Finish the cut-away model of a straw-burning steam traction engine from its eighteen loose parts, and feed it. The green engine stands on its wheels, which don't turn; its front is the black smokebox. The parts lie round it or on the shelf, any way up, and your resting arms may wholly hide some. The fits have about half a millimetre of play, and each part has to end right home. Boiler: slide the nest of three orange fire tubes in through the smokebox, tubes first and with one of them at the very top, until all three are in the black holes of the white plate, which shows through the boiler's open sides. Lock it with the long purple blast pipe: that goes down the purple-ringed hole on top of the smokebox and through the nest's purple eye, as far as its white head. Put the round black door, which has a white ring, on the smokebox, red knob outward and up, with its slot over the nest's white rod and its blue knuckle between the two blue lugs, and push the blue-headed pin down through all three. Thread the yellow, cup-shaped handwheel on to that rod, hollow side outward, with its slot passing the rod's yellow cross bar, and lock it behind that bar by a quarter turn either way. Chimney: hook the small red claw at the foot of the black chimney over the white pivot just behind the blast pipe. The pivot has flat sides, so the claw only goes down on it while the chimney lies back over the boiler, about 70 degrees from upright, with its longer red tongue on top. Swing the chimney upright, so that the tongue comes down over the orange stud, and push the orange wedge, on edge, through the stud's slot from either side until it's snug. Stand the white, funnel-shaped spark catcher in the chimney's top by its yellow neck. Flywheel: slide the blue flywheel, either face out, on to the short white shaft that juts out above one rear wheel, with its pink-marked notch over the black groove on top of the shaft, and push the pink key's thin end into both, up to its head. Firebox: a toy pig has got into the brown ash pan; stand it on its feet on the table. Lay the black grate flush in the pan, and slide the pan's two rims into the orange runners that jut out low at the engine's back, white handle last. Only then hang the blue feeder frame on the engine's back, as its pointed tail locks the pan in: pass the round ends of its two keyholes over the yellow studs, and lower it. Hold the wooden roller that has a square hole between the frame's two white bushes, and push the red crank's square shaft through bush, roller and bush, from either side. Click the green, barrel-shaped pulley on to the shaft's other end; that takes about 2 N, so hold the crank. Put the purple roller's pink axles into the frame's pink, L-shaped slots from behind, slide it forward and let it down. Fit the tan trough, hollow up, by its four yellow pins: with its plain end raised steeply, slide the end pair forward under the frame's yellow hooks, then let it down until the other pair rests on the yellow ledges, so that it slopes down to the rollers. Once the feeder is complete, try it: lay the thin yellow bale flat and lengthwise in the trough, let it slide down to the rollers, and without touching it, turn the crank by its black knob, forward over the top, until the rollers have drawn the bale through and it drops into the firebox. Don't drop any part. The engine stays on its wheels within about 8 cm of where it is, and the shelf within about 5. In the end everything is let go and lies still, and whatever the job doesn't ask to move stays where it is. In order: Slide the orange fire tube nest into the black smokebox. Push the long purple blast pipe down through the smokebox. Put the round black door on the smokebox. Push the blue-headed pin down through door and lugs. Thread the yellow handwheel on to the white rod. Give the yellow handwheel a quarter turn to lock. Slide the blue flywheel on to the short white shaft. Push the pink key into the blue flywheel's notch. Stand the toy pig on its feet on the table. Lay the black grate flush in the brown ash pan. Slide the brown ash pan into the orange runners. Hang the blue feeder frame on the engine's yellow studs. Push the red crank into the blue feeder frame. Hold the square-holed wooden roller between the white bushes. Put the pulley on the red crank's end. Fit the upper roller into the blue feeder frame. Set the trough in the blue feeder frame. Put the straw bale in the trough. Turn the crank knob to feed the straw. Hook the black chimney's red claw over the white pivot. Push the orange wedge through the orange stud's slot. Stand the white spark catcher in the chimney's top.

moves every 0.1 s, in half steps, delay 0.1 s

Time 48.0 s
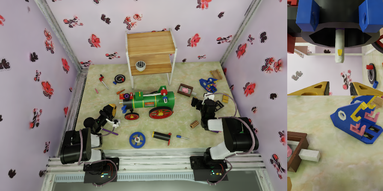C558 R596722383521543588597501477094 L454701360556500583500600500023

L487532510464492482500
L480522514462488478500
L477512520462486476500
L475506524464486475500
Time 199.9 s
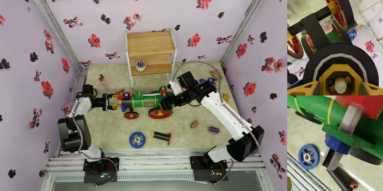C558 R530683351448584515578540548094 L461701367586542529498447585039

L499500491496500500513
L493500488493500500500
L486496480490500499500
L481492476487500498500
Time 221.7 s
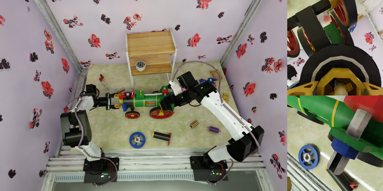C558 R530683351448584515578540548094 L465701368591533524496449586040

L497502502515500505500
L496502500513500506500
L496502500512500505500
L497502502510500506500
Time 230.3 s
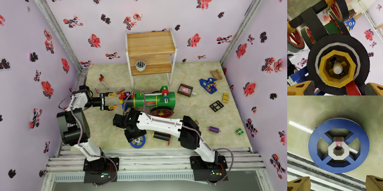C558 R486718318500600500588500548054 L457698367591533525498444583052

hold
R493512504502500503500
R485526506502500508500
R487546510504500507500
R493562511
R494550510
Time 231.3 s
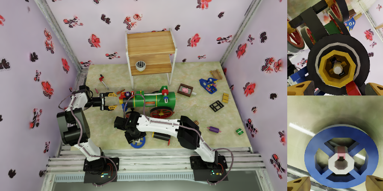C558 R486727318499600501588501548054 L457698367591533525498444583052

R503538505
R500532504
R500528504
R500526504
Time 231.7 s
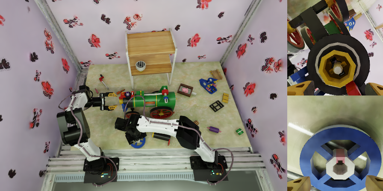C558 R486728318498600501588501548054 L457698367591533525498444583052

R503526505
R505526504
R505522504
R503520505
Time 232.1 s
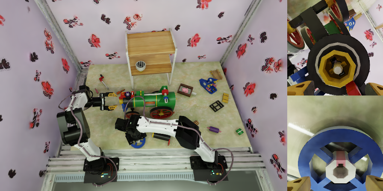C558 R486731318499600501588500548054 L457698367591533525498444583052

R499516505
R500516504
R499518503
R501516502
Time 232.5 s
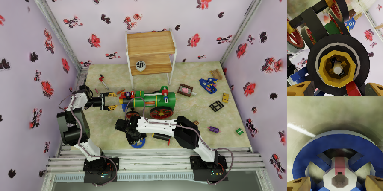C558 R486733318499600501588501548054 L457698367591533525498444583052

R499510503
R501504502
hold
hold
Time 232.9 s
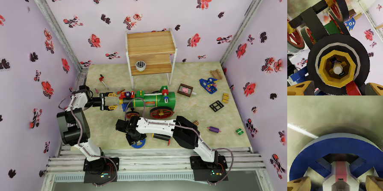C558 R486735318499600501588501548054 L457698367591533525498444583052

R503500501500500500460
R501500502500500500460
R501498502500500500464
R501498502500500500467
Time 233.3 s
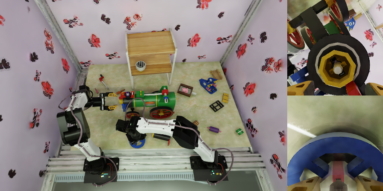C558 R486735318499600501588501548034 L457698367591533525498444583052

R501498502500500500467
R500498500500500500467
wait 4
R505476509508500498490
R507456517517502497490
R515426529530506503490
R519400535544508511490
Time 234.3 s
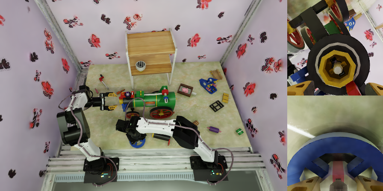C558 R487735320501600505588497547034 L457698367591533525498444583052

R527386538550510517490
R532380535555512523490
R525390531555512526490
R525404531556514525490
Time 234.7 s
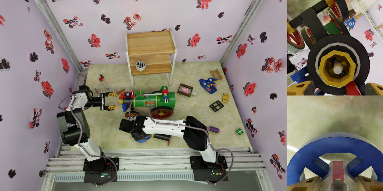C558 R494723325498596527590490543034 L457698367591533525498444583052

R526410533556514525490
R526410536557514527490
R523404535557514529490
R521400536558514531490
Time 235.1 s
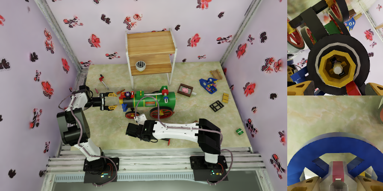C558 R502717329496587548592484536034 L457698367591533525498444583052

R521398536559514533490
R525400534559514533490
R525398534560514534490
R523396535560514534490
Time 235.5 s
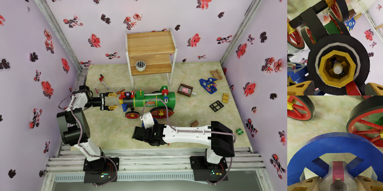C558 R508709333493573568594483529034 L457698367591533525498444583052

R522394533561516536490
R522392533561514536490
R524390530561514536490
R524386530562514538490
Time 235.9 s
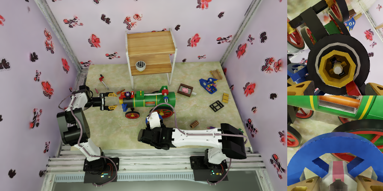C558 R513702337491554584597486520034 L457698367591533525498444583052

R526382529562516538490
R529378529561516541490
R533382525557516538490
R538386522555516537490
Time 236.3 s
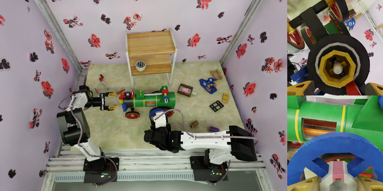C558 R518694341490530595599491513034 L457698367591533525498444583052

R539392519548514534490
R541400518543514533490
R536402518537512532490
R532406518534508531490
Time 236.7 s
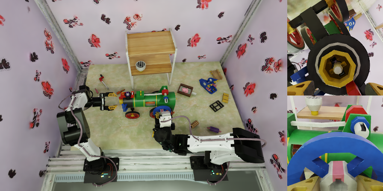C558 R523688344492511599599494509034 L457698367591533525498444583052

R526422520526506524490
R519440517518504519490
R513456513512502512490
R506474510509500507490
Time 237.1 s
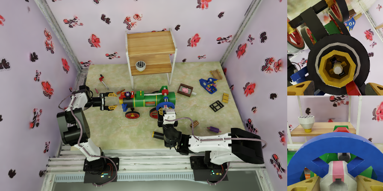C558 R527682347496502600600498504034 L457698367591533525498444583052

R504484511505500501490
R502488511
R501488509504498502490
R498484504503496505490
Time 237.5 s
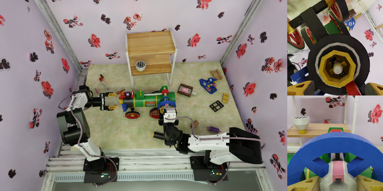C558 R529683349499502600600494501034 L457698367591533525498444583052

R494482501504494507490
R493480500505494509490
R493480500505494509490
R493480500503494510490
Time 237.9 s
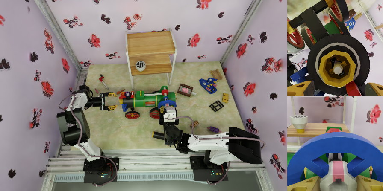C558 R529683349499502600600493501034 L457698367591533525498444583052

R495480499503494510490
R495480499503494510490
R495480499503494510490
R497482499502496508490
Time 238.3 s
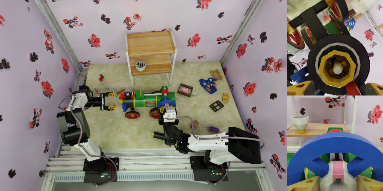C558 R528683349498501600600495502034 L457698367591533525498444583052

R499486498501498506490
R500490500
R500494500
hold
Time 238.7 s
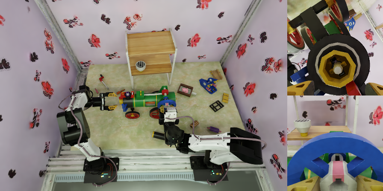C558 R528681349497500600600497503034 L457698367591533525498444583052

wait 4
R498498504
R497496506
R497496506
R496496505
R495496503
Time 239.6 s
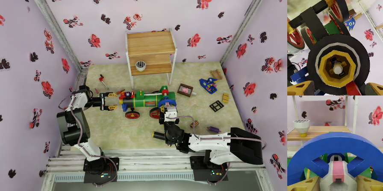C558 R529681350497500600600497503034 L457698366591533525498444583052

R495498503
R497498502
hold
hold
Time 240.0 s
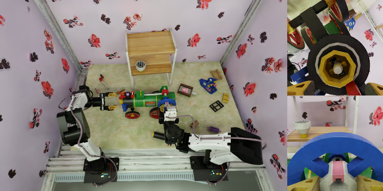C558 R528680350497500600600497503034 L457698366591533525498444583052

hold
R499500498
R498502497
R498502497
R498502497
hold
R498502497
R500502500
R501502502
R502502503
hold
R499502503
hold
R500502504
R500502504
R499502505
R498502504
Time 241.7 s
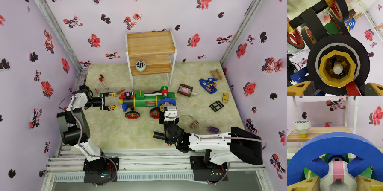C558 R529680351497500600600497503034 L457698366591533525498444583052

R498502504
hold
R499500503
hold
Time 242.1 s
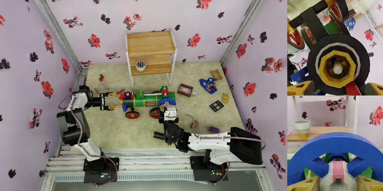C558 R528681351497500600600497503034 L457698366591533525498444583052

R499500503
hold
R500500504
hold
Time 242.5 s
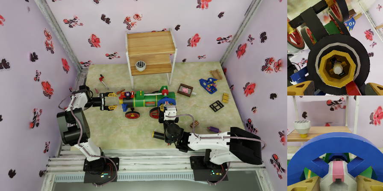C558 R528681351497501600600497503034 L457698366591533525498444583052

hold
hold
R499498503
R500498504
R501500506
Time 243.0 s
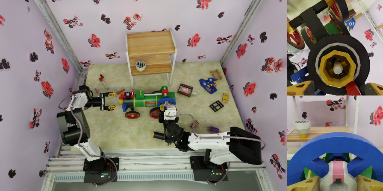C558 R528681352497501600600497503034 L457698366591533525498444583052

R501498509
R500498512
R499498514
R500498516
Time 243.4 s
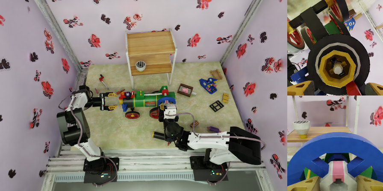C558 R528681354497501600600497503034 L457698366591533525498444583052

R500498516
R501498513
R501498509
R501498506
